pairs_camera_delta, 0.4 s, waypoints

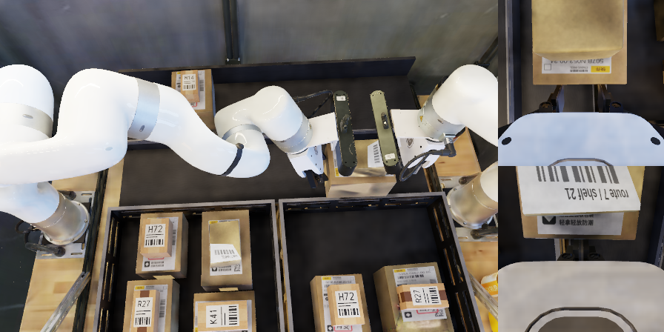R 346 -7 873, -7 44 90, -2 -90 44, 0. L 167 5 889, 45 38 81, 1 90 -43, 47. Camera 988, -2 -43 -90

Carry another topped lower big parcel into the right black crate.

R: position x=-2 y=+66 z=-36 rotation rx=+0.4 ry=-0.5 rz=-1.3 | L: position x=+7 y=+67 z=-41 rotation rx=+0.0 ry=+1.1 rz=-1.1 grip=-1
